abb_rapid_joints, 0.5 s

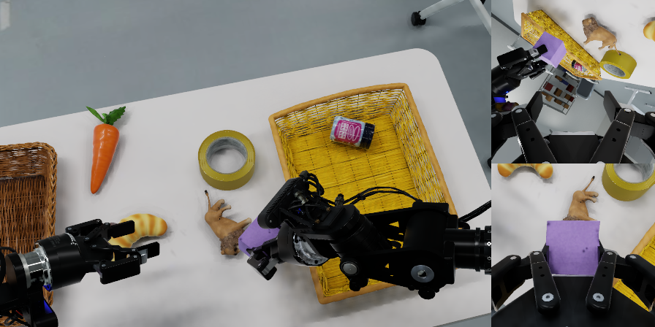R joints 71 -35 0 102 -71 29 -30, 380 -92 133, 37 37 -85, 65 -76 -4, 54. L joints -43 40 -35 -79 -79 29 36, 400 94 196, 25 -87 -42, 72 46 -51, 80. Camera 66 -1 1107, 42 -8 -90, -19 -98 0
T_ROB_R: MoveAbsJ [70.9,-34.6,0.3,102.4,-71.4,28.8,-30.1], vmax, fine, tool0;
T_ROB_R: g_MoveTo 53.5;
T_ROB_L: MoveAbsJ [-42.7,40.1,-35.4,-79.1,-78.7,29.1,36.1], vmax, fine, tool0;
T_ROB_L: g_MoveTo 80.0;

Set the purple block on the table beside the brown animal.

T_ROB_R: MoveAbsJ [63.8,-21.1,-8.2,99.5,-86.7,23.5,-29.5], vmax, fine, tool0;
T_ROB_R: g_MoveTo 13.4;
T_ROB_L: g_MoveTo 80.3;
